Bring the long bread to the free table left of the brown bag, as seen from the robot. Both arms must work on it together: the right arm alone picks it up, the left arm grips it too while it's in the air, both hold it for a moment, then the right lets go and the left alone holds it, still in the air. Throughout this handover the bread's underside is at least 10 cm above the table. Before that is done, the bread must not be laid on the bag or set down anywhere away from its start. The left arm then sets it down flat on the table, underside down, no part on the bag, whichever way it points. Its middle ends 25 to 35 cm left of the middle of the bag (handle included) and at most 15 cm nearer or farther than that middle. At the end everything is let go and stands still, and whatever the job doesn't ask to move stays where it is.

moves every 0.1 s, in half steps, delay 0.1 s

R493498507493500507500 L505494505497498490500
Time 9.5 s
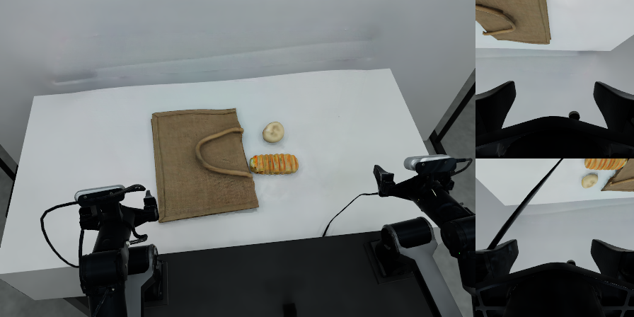C556 R590690373482545587402491484100 L440695354486552584401501483100

R483496512488502514500 L507490511494496483500
R471496524477504523500 L513484521488494469500
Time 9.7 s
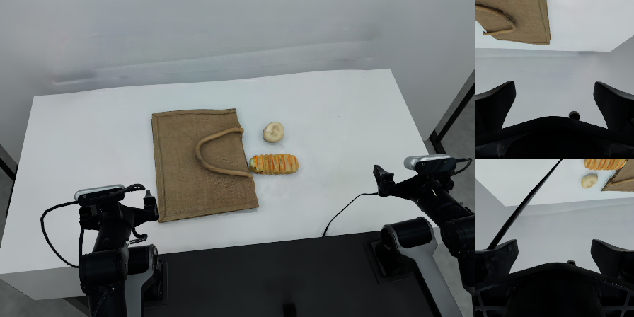C556 R590690373481547587402490485100 L440694355486553584402502483100

R462494533472504530500 L520482528487492459500
R457500540468508534500 L525486535484488454500
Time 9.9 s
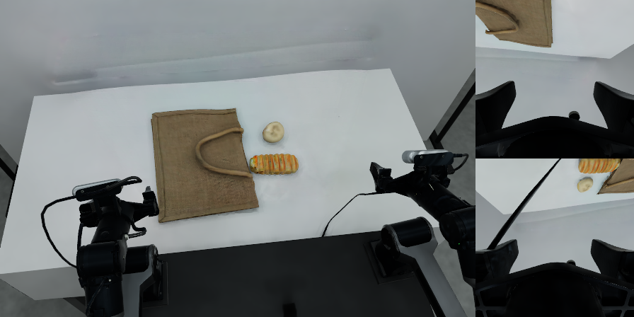C556 R588690375479552583402483486100 L441693356489557581402509481100

R455506544468510534500 L525490539482486454500
R452514547466510535500 L528496547480484454500
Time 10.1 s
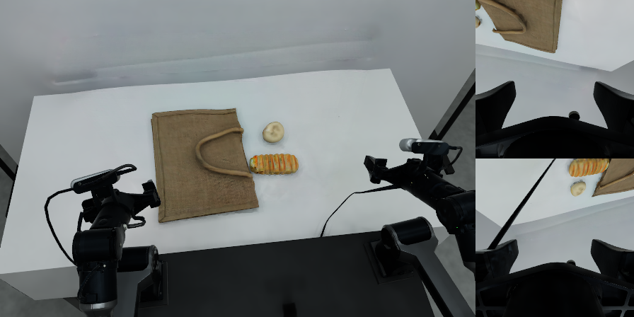C556 R584691378476557578404472491100 L442693359494563578405520476100

R452520549466512535500 L529498551480484456500
R452528553466514533500 L531506554480482456500
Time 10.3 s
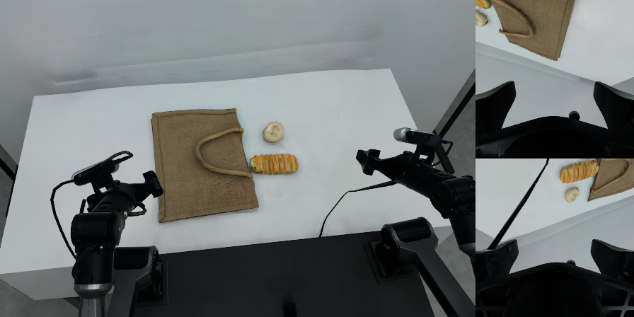C556 R580693381473563573407463497100 L445693362499568573409530471100

R453534555466516531500 L532512558480480458500
R452540553465518529500 L532518560478478458500
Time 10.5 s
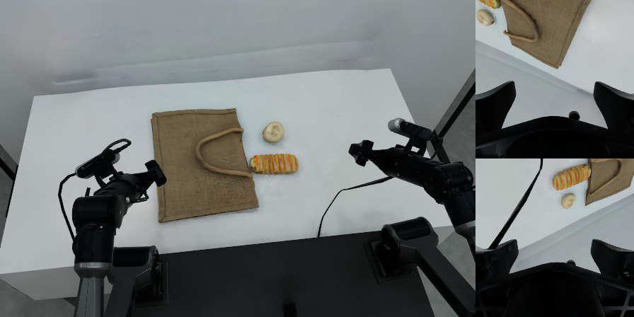C556 R577695385470568567411455505100 L447694366503573568414537464100

R452544553465518527500 L535522564477476461500
R452548553467520526500 L539528566475476463500
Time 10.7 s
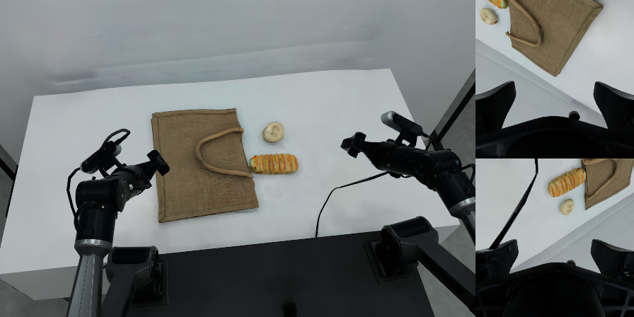C556 R573699389468572561415450515100 L449697371507578563422543456100

R452550553467520524500 L543532567475476465500
R454550552469520522500 L543528567474474467500
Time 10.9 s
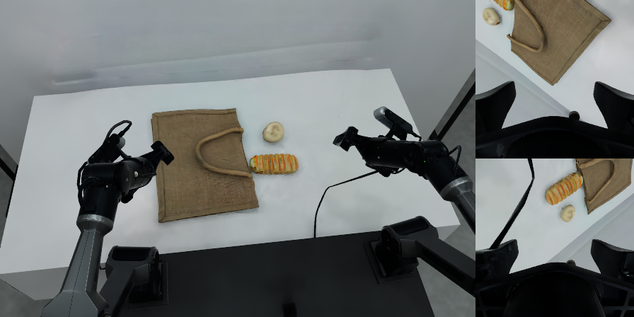C556 R570704393466576555420446525100 L452700376511582557429546447100

R454552550469520522500 L545524569474472467500
R454548550468522520500 L549522568472470469500
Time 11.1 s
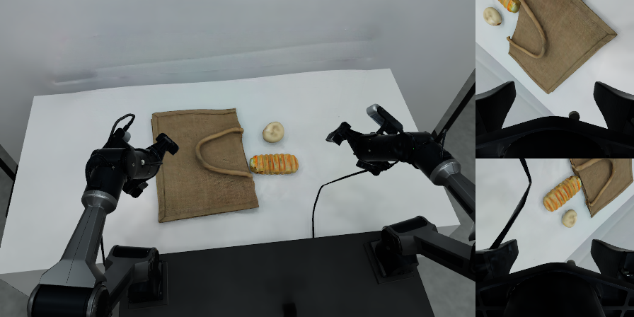C556 R566709397464579549424444535100 L455703381514585550437547438100

R452546551466524521500 L551522568470470472500
R452546553464526519500 L555524565469470476500
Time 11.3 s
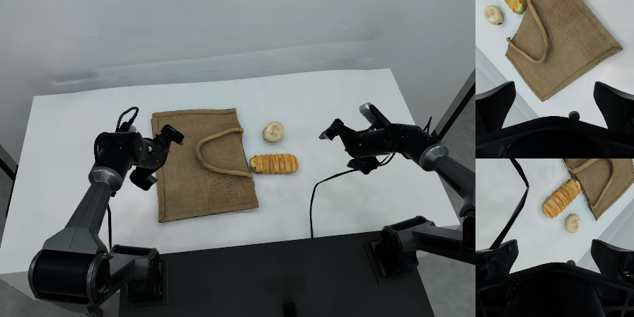C556 R563714401463582543430445545100 L459705386517588543446545429100

R452544551464528519500 L555524563469468476500
R452546549464528517500 L558528559467468478500
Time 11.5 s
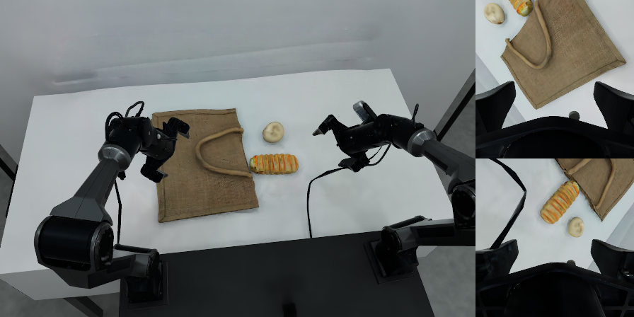C556 R559718405462585537436447556100 L463707392520591537455542421100

R451548545464530515500 L559532553463468481500
R453550542463530513500 L562536546462468485500
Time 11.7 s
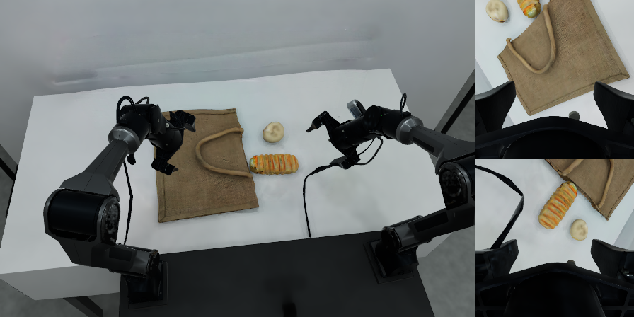C556 R555722409461587531443451566100 L468710398522593531465537414100

R455552540463532513500 L564538542462466485500
R458554534461532511500 L561538534462466489500
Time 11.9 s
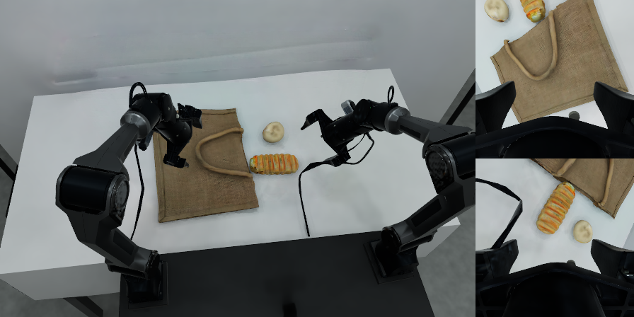C556 R552726413461588526451456575100 L473713402523594524475529408100

R457556528461530509500 L556536529464468491500
R458558522459530507500 L544528516473476493500
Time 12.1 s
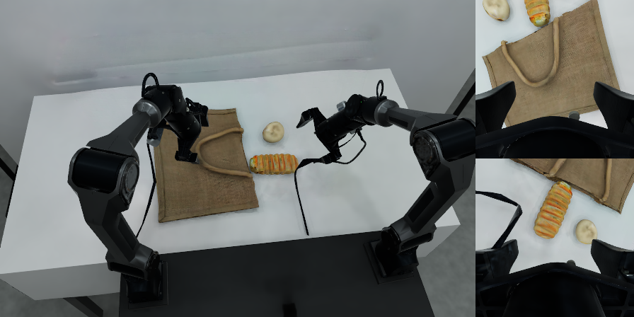C556 R549730417460589522460462583100 L477716406524596517484521403100

R460560517459532507500 L533520508479484497500
R463558511460532505500 L524514501484488498500
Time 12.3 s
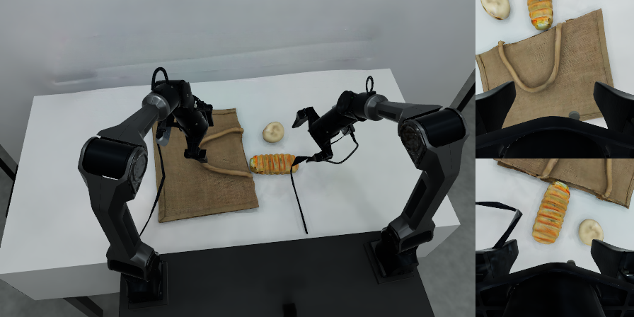C556 R546735420460590516468470590100 L481719408524596512491515402100

R468554504464528505500 L518510500486492498500
R478538499474520503500 L514506496490494497500
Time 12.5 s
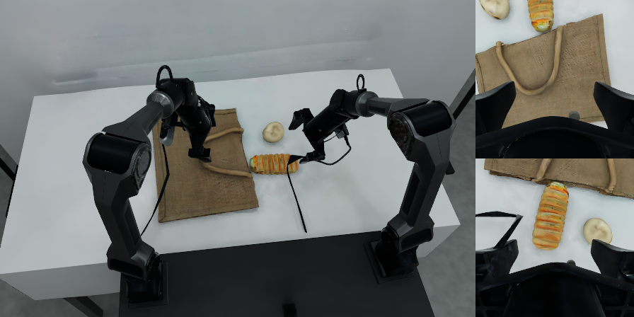C556 R543739421460591511478479595100 L482720409524597510494512401100

R483526496480514501500 L514506496490494499500
R485522494482510500500 L516508498490494499500
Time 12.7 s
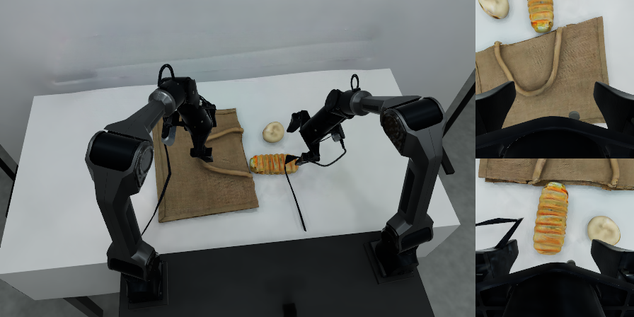C556 R542743422460591508483484597100 L483720409524597509496510401100

R487520494484510500500 L518510500490494499500
R491522493484508500500 L516512498488494500500
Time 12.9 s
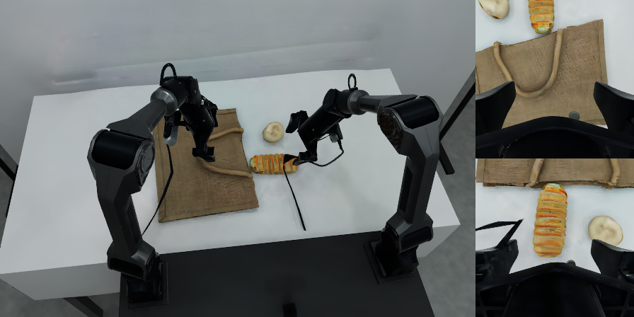C556 R541744422460592506487487598100 L484721410524597507498508400100

R491522491486508500500 L516512498488492500500
R489520491486508500500 L518510498488492500500
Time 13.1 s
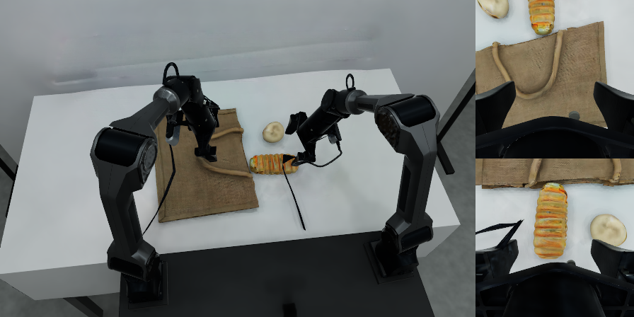C556 R540745422461592505489490599100 L485722410524597506500506400100

R489520491486508500500 L514508496490494499500
R489520491486508500500 L509504495494498499500
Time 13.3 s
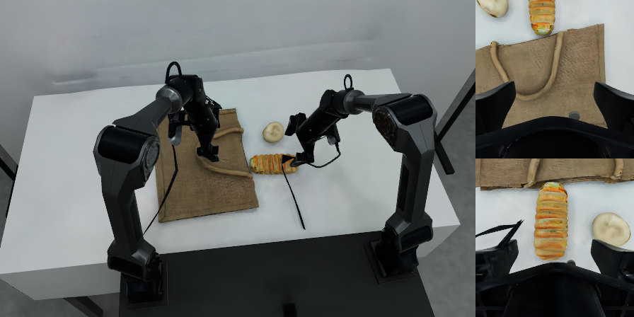C556 R540747423461592504492493599100 L486723411524597504502504400100

R491520491486508500500 L505502493
R491520489484508500500 L505500491
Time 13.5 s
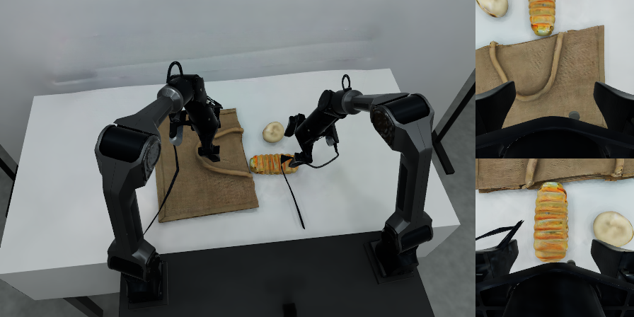C556 R539748423461592502494495600100 L486723411524597504502503400100

R491514489488504500500 L505500493
R493508489490502501500 L505502493
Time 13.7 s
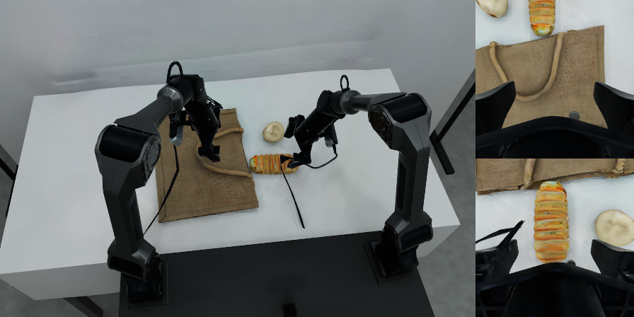C556 R539749423461592501497498600100 L486723411524597504502503400100

R494506489494500501500 L503500494
R497504490 L503500496
